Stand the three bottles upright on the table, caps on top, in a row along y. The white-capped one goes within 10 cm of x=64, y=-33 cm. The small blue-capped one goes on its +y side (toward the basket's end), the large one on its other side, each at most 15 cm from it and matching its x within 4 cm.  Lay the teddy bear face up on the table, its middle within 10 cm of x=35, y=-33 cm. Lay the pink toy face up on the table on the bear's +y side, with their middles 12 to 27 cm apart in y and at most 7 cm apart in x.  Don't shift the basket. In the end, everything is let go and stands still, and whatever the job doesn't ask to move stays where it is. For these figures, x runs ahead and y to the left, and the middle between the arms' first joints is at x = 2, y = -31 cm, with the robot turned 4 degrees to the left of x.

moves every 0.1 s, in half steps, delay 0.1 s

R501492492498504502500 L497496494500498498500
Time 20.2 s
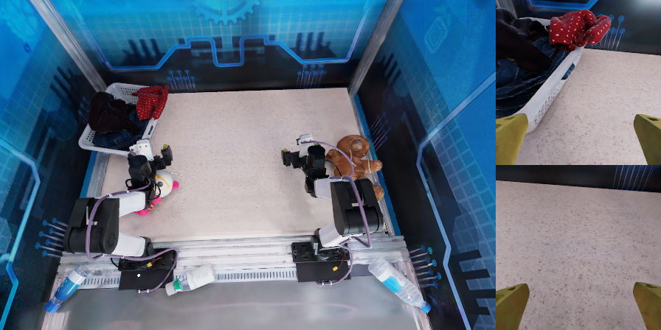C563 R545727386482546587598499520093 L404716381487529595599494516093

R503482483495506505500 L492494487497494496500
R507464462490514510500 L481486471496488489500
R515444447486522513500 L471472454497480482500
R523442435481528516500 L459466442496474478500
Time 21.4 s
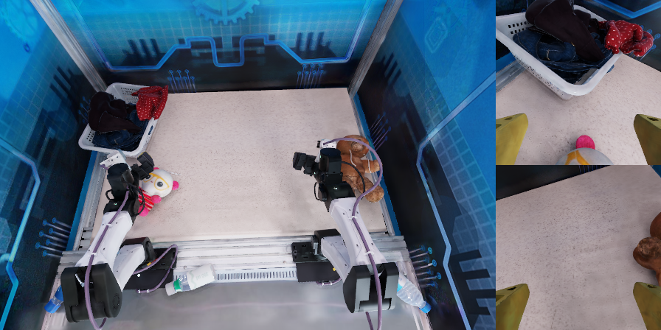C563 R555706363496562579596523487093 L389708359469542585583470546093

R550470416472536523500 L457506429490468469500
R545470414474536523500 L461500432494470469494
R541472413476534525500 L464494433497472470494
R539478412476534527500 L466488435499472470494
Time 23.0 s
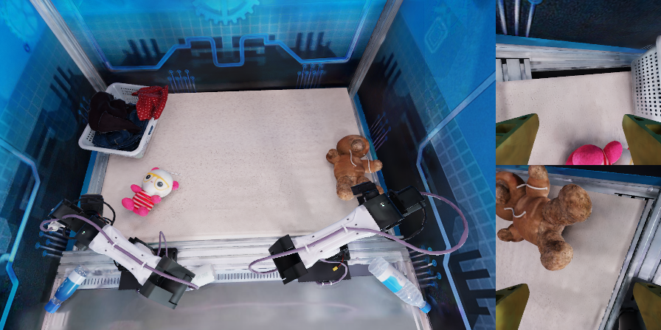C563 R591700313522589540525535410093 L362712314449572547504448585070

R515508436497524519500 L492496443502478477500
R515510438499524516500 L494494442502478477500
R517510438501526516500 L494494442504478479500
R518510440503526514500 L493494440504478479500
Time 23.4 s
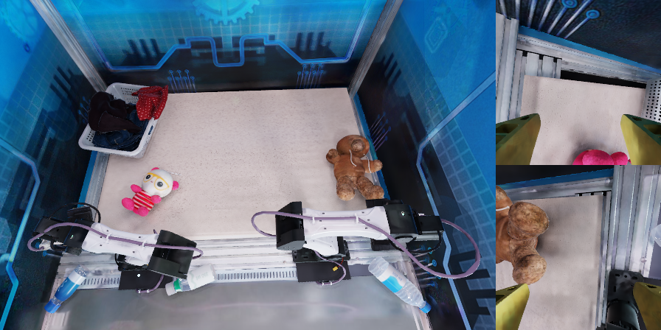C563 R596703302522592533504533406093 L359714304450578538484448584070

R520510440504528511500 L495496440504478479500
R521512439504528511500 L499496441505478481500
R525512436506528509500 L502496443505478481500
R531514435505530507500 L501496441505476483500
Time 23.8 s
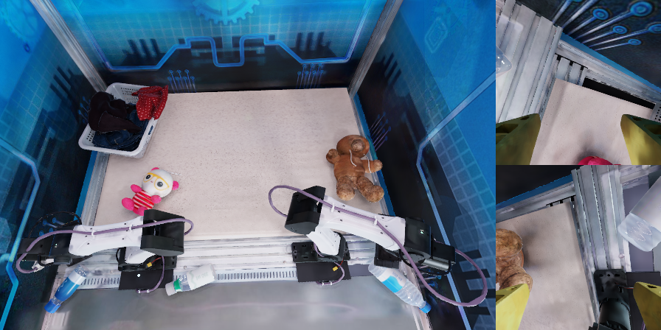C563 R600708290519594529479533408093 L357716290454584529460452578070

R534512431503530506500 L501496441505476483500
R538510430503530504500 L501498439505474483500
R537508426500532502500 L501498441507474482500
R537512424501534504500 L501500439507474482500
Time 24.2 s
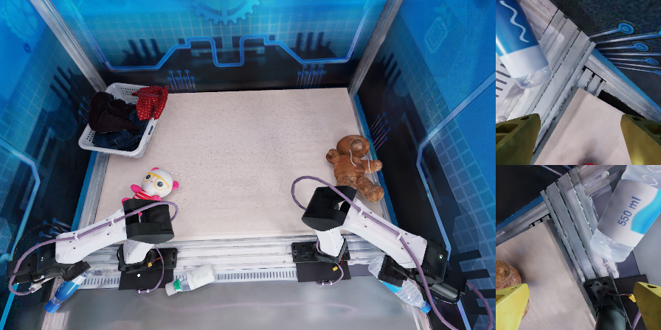C563 R606712278519594528461533414093 L356718279459588522441456567070

R537514424501536506500 L501502439505474483500
R525506447501526504500 L503496461504484489500
R523504449499524504500 L501496463502486489500
R520504454499522504500 L501496463502486487500
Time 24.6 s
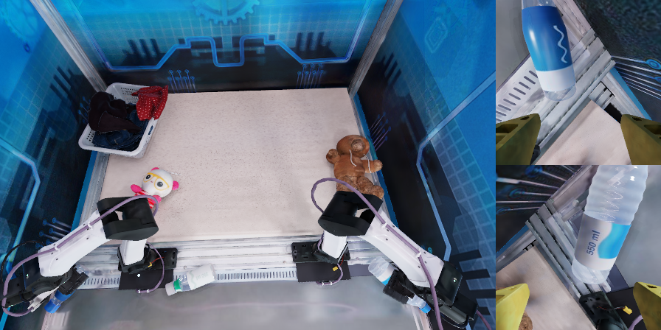C563 R611716269521594526449533421093 L355720271463591520430458558070

R521506449501524506500 L500500457502484487500
R514504463501518506500 L504498469500488490500
R510500468501516506500 L505496473498490490500
R509498472501516506500 L502494475499490492500
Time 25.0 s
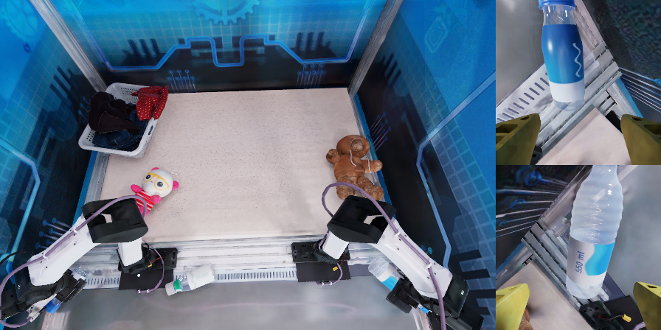C563 R614718263522594525442533426093 L354722266466592519424461552070

R509498472501516506500 L501494473499490492500
R508500474501514506500 L504496475501490492500
R506500477501512506500 L502494475499490492500
R502498479501510506500 L502492479499490494500
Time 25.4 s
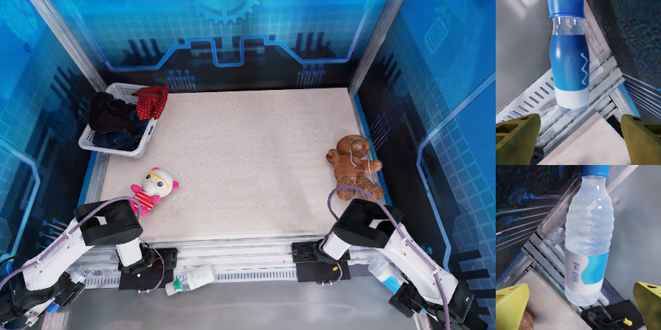C563 R616719260522595524437532429093 L353722263468593519421463550070

R502498479501510506500 L502494479499490494500
R502498479501512506500 L502494479499490494500
R501498482501510504500 L502494479499490494500
R499496486501508504500 L501492484499492494500
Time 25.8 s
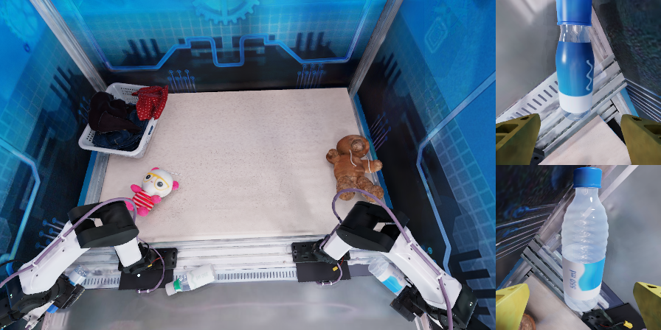C563 R617719258522595523435532431093 L353723261469593518420464548070

R496494491501506504500 L502490487499494496500
R497494494501506504500 L502490489
R495494495501504504500 L504490491
R495494495501504504500 L504490491
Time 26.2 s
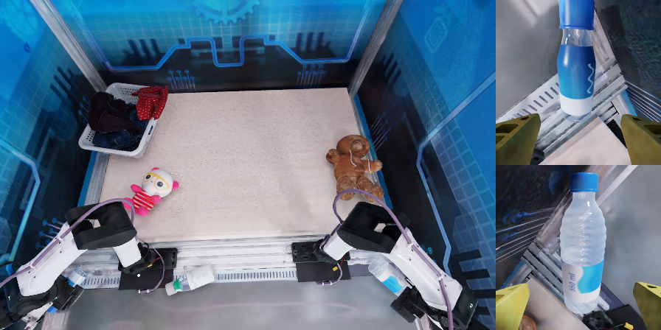C563 R618719257522595523434532432093 L353723261470594518419465547070

R495494495 L504490491
R495494495 L504490491
R495494495 L504490491
R495494495 L505492493
R495494495 L506496499
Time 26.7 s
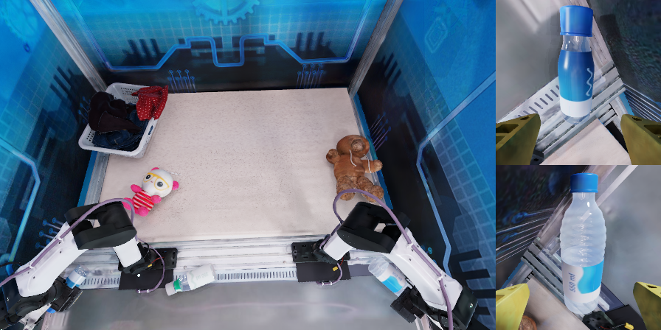C563 R618719257523595523434532432093 L352722259468593516419464546070

R493496497501504504500 L509500503
R492500501503502506500 L507502505
R491500506503502506500 L505502503
R493500505505500505500 L505502503
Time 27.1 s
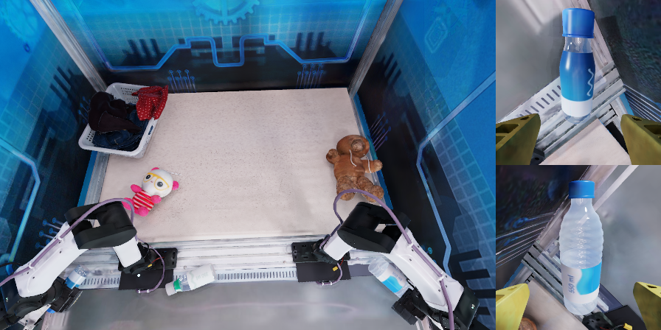C563 R618719256523595521433531433093 L353722259469594516418465546070

R493500505 L505500503
R493500505 L505500503
R491500508 L505500503
R491498508 L503500504
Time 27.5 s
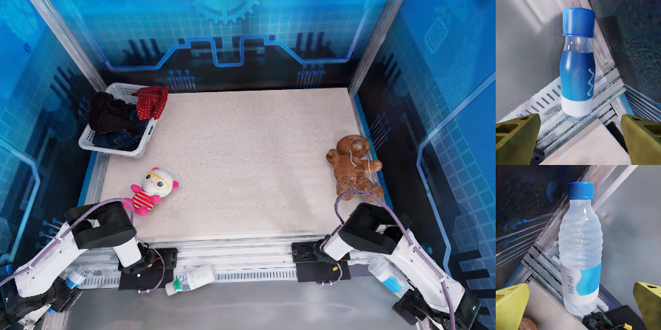C563 R618719255522595522433531433093 L353722259469594516418465546070

R491498508 L503500504
R491498508
R491500508
R491500508
R493500507
R493500507
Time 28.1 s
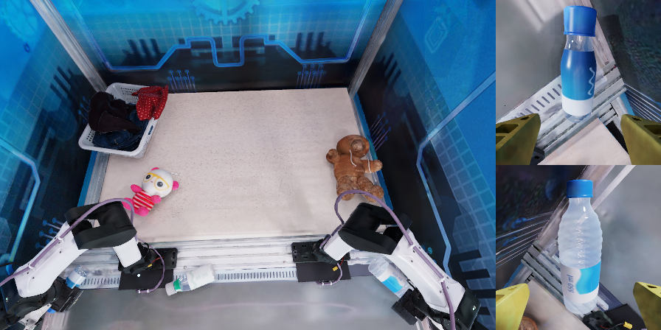C563 R618719256522595522433531433093 L353722259470594517418466545070

R495500507
R494506511 L498508500498502500510
R493514516501500504500 L494514501498502498510
R491534526499500504500 L488536502497506496506
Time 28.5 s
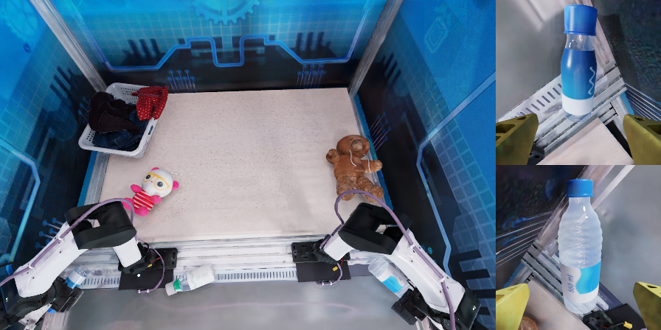C563 R618719256522595522432531433093 L353722259470594517418466545077

R486552537497500507500 L482554503497508494500
R493566538497498505500 L477570508495508497500
R505564528492500499500 L477578510496506499500
R517560515491500496500 L481576509
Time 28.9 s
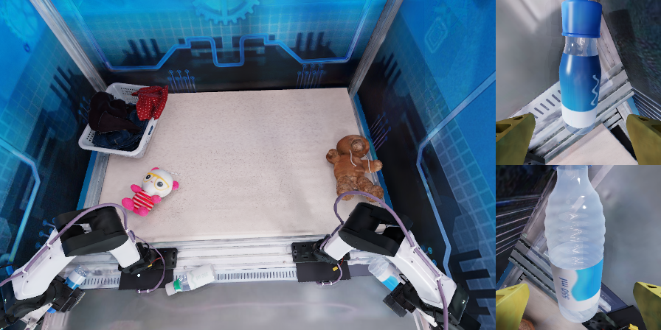C563 R615728261516596524431528434093 L351730261475595518418469548080

R520560511493500493500 L479568506
R519554507493500493500 L481558506497500505500
R516554507 L481550506497500505500
R512542508 L487540506
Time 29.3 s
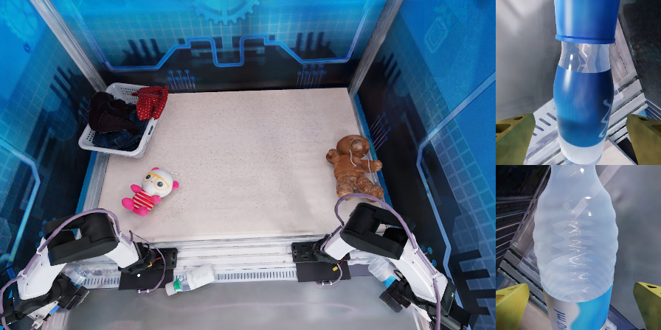C563 R618736263518596522431528433093 L349738261475595517418470548080

R509532506 L491532508
R505522507 L497524507
R499520508 L499522506
R496518511500498502495 L503520508498502500495
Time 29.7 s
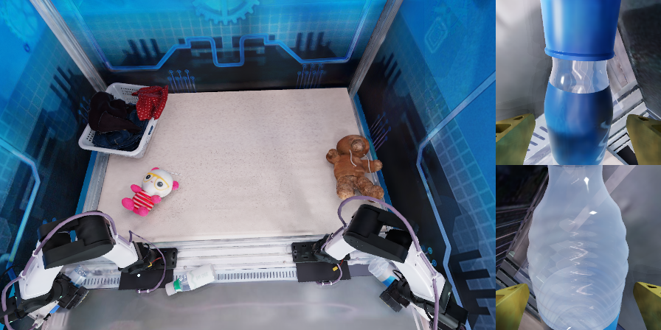C563 R619738262520596520431528433093 L347740261474595516418469548080

R494516511500498502495 L506520509500502500495
R494516511502498502491 L508520511500502500491
R494514511502498502491 L508518511500502500491
R492514512501498504491 L508518511500502500491
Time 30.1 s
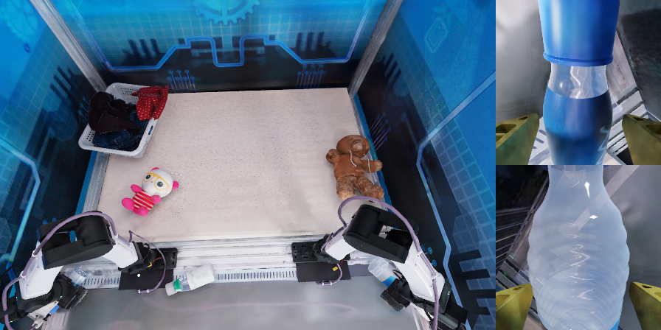C563 R620738262520596520431528433082 L347740261473595516418469548069

R492514512501498504491 L506516509500502500491
R492514512501498504491 L506516509500502500491
R492514512503498504491 L506516509500504500491
R492514512503498504491 L508516509500504500491
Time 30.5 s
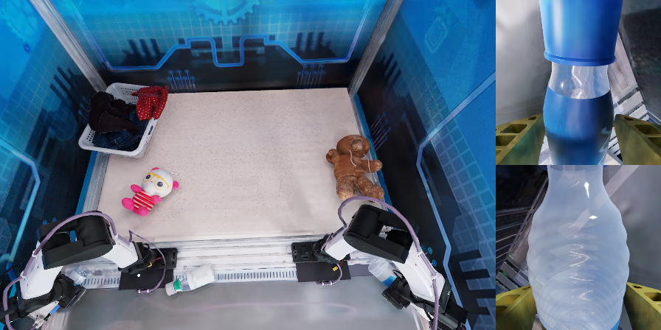C563 R620738262520596520431528433069 L347740261473595516418469547056

R492514512500498502491 L508516511500504498491
R494512511500498502491 L508516511500504498491
R494512511500498502491 L508516511500504498491
R492512512500498502491 L508516511500504500491
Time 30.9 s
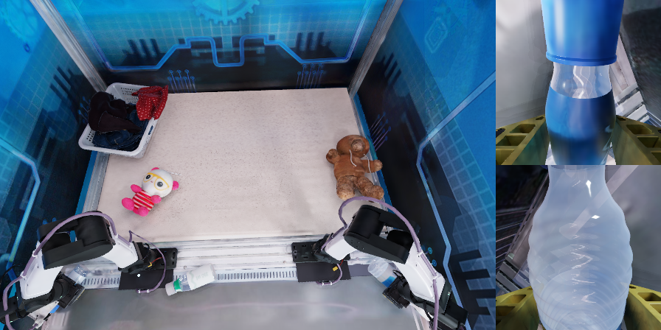C563 R620739262520596520431528433063 L347740261473595516418469547047

R494512511500498502495 L508516511500504500491
R494512511500498502495 L508516509500502498495
R494512511500498502495 L508514509500502498495
R492506510500498502506 L510508508500502498495
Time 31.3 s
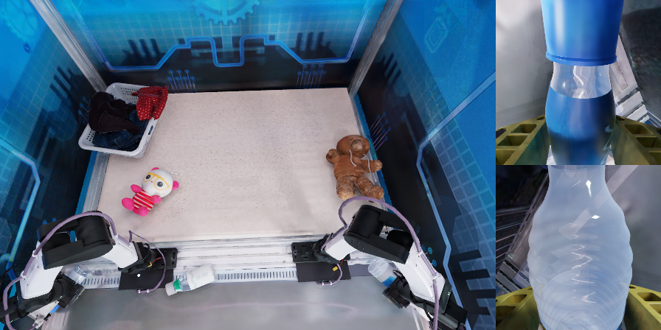C563 R620739262520596520431528433063 L347740261473595516418469548046

R492500510 L511502506500502498506
R487478504 L517482503
R482456501 L522460500
R475424498 L530428499500504500500
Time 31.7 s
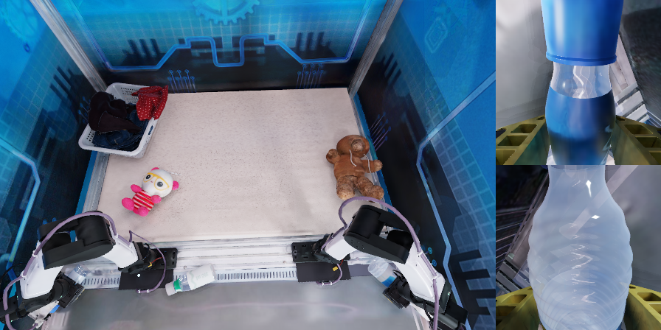C563 R619738263519596521431528434063 L347740261474595516418469548046

R475396496 L530400495499506504500
R471398521501498494500 L531404517497512507500
R463414553505498493500 L541422547497516505500
R464448557508496497500 L538456550500516500500
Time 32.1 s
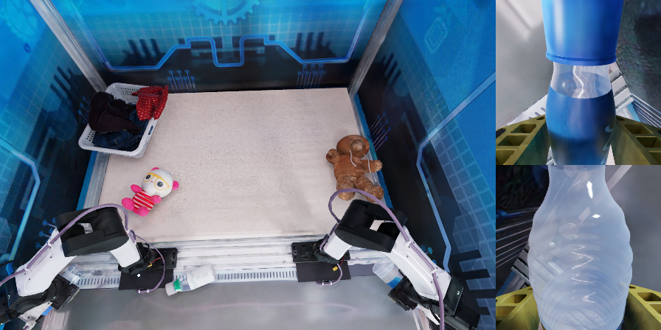C563 R617724262522596518431528434063 L351726261471595514419468549046

R475472543508498501500 L527478536502512500500
R483494531511498502500 L517496517504506497500
R490500524511498502500 L510498510
R492498522508498501500 L507498507
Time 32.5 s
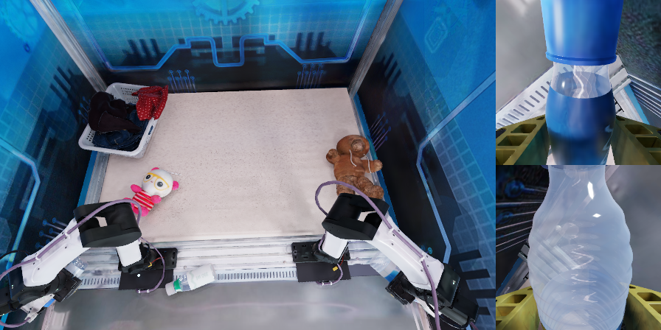C563 R615721265522596518431529433063 L353724265472595515420469552046

R494498521508498499500 L505496507
R495498519508498499500 L503496508
R495498519508498499500 L503496506
R495498519508498499500 L503496506
R495498519508498499500 L503496506
R495498519508498499500 L503496506
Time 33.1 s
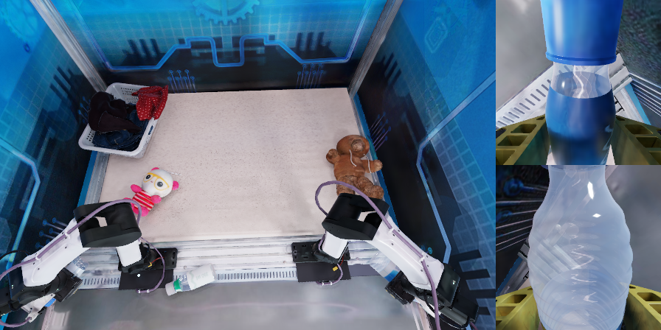C563 R614721265522596518431529434063 L354724265473595516420469552046

R495498517508498499500 L503496506
R495498515 L503496506
R496498511 L501496506
R497498507 L501496506
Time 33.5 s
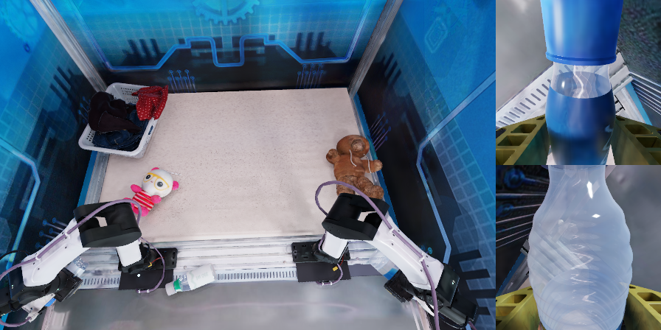C563 R614721267522595522431531434063 L354724265473595516421469553046

R499498504 L501496504
R499496504 L501498504
R499496504 L501498504
R499496504 L499498504
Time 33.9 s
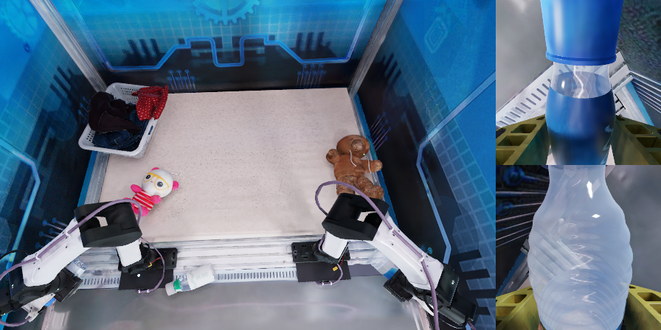C563 R614721267522595522431531434063 L354724265473595516421469553046

R499496504 L499498504
R499496504 L499498504
R498498502 L501498504
L501498504
L501498504
L501498504
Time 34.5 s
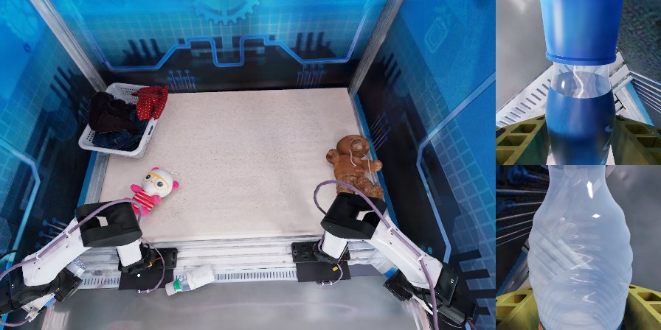C563 R614721267523595522432532434063 L354723265473595515421469553046

L501500504
L501500504
L499500504
L499500504
R499496508 L503498514502504502500
R499490516 L506494521503508504500
R495480538504500497500 L514488546505516505500
R490470555505502495500 L522484567505524507500
R484464568509504494500 L528482584510532508500
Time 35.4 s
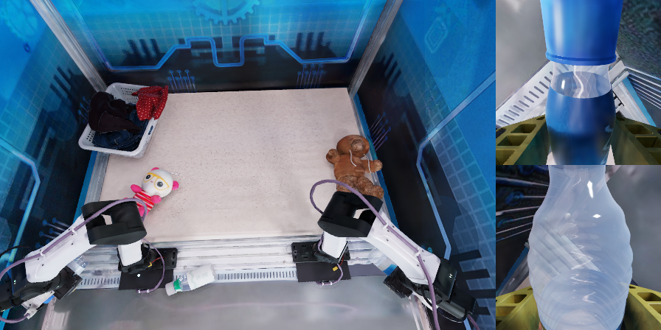C563 R613718272524594522434533433063 L355721270470594516426467559046

R483462574511504496500 L531482590512534508500
R481464575511504496500 L527482593514536508500
R481466575514504497500 L525482593514538508500
R479466575514504497500 L523482593514538508500
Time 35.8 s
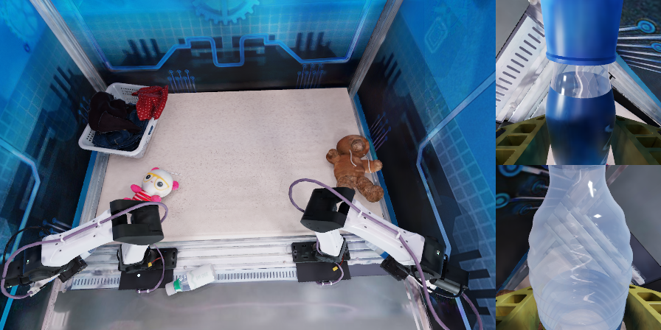C563 R611711284529592526438539432063 L358716283468592525442461572046

R481464575514502497500 L523482591514538510500
R479466575513500496500 L525482591514538510500
R481464573513498494500 L526482589516536507500
R480464571513496494500 L530482588516534507500
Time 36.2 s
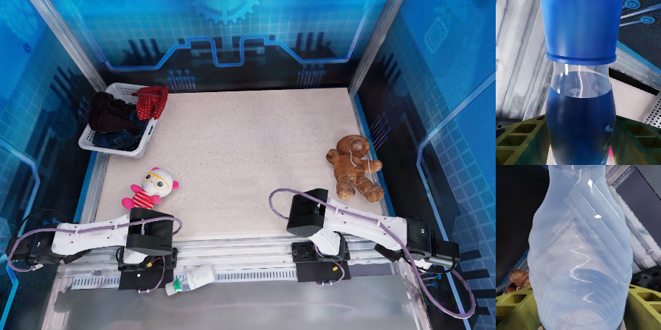C563 R607706297531589533443545431063 L362712298470588536465455582046

R480464569513494494500 L532482586516534507500
R480464569515492491500 L534480585516534509500
R482462568514490489500 L531482584518534509500
R484460570514488485500 L530482584518532511500
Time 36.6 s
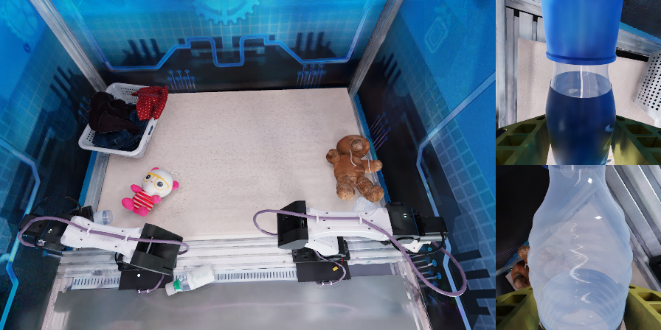C563 R601702309529586541452551428063 L369709311476585546487450586046

R487460572513486483500 L526480585519532513500
R491462571514486479500 L526476585519532515500
R498462569514486475500 L524474585519532517500
R505468570513488473500 L523476583519530517500
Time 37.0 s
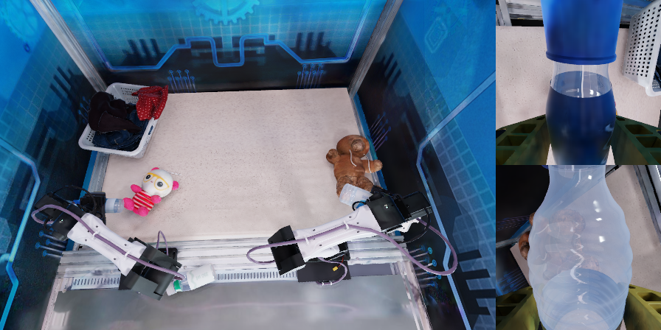C563 R592697322525581553468558425063 L377706323484581556510445583046

R509472572513488471500 L523478583520530519500
R512476575515488469500 L521480584520526521500
R514474579516490467500 L520480586520524521500
R515472583520490464500 L520478586522522522500
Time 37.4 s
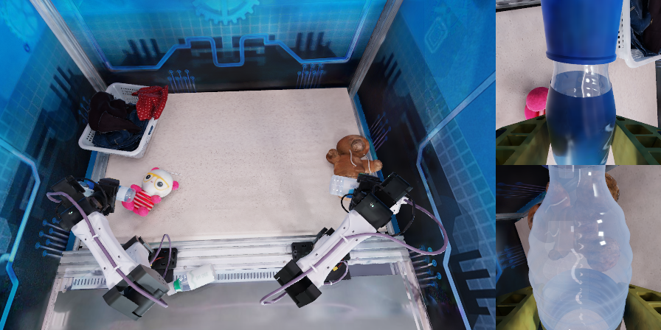C563 R585697332520577561486564424063 L386705335493576564531440574046

R514468587523492461500 L518478588522520522500
R514468589525492461500 L518480590522520522500
R511464594527492460500 L521482594522518522500
R511464596529494460500 L521486596522516522500
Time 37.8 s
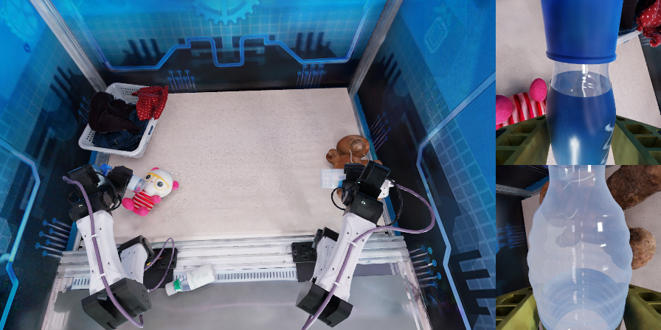C563 R579698343518572568506568427063 L394703345500571570549439562046

R508464600529492460500 L525484595525516524500
R504468601529492460500 L525482595529514523500
R502464601531492460500 L526482597529512523500
R496462602533492459500 L528480599531512523500
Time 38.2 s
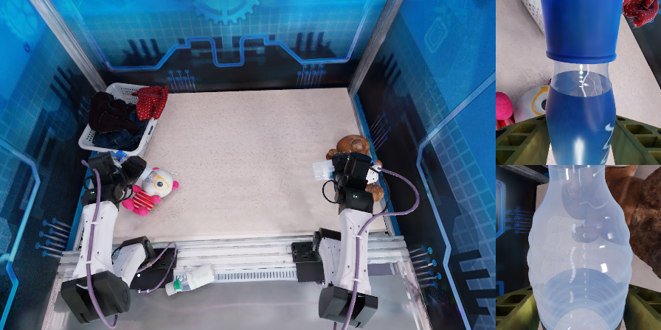C563 R573700354517566574525569432063 L402704356505568573562441551046

R494458603535490459500 L530480600533512523500
R490456603535490459500 L532478600535512524500
R488454604538490461500 L534478599535512524500
R484456602538488461500 L538480599535512524500
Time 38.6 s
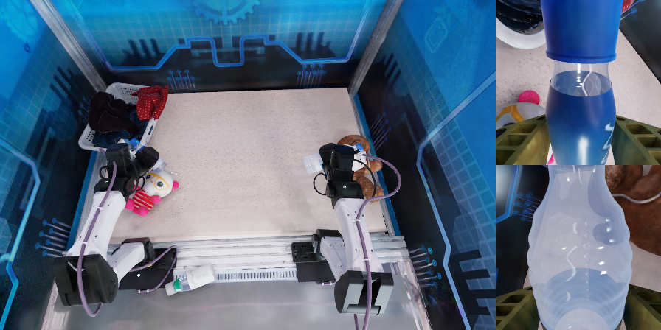C563 R567703366516560578543567440063 L411705368508563577572443539046

R482454601540488460500 L538480599537510524500
R480452601540488460500 L540474598539510525500
R475452600540488462500 L541470600541510525500
R473452598540488464500 L543466602543510523500
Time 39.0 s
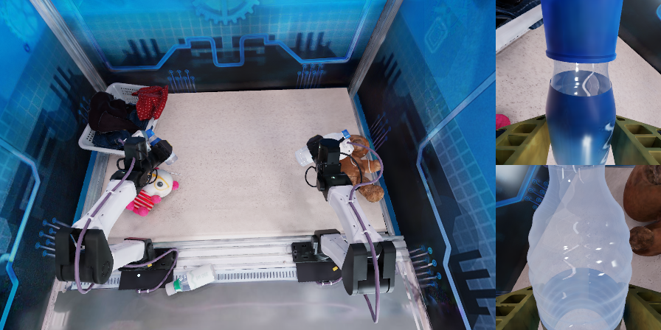C563 R560705378513552584560563452063 L419710378511559580581449527046

R471452597540488464500 L545462604545510522500
R469452597540488464500 L548454607549510522500
R469450595540488464500 L550446609550510519500
R467446597543488466500 L550444609550508519500
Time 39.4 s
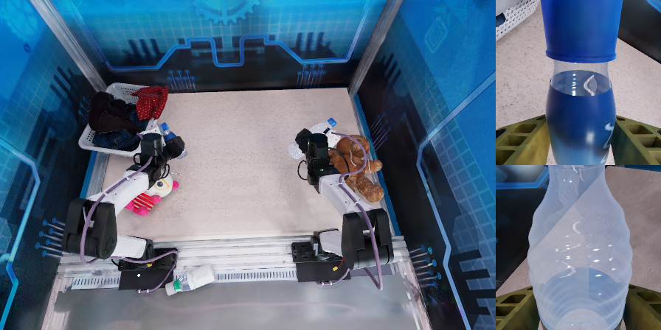C563 R553709388508546588575555464063 L428714388513553584589456514046

R465438600547488467500 L550446607550508517500
R462430604549486469500 L552450604550508517500
R458424605549486469500 L553456602550508517500
R456426604549486469500 L555460600550508517500
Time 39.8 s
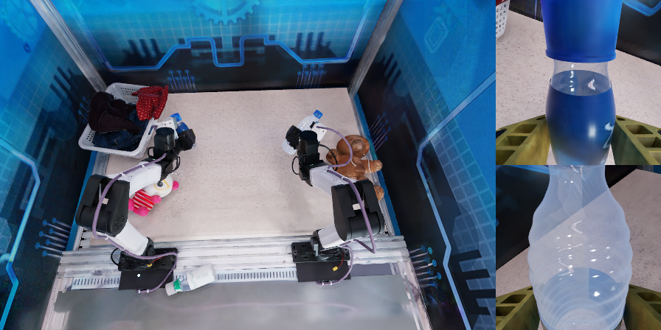C563 R546713399504539592586545477063 L436716400516544588593463502046

R452430602550484471500 L556460597550508517500
R450440596548482471500 L556460596552508515500
R450444594546482471500 L555462592552508515500
R445446591546480471500 L557466589551508513500
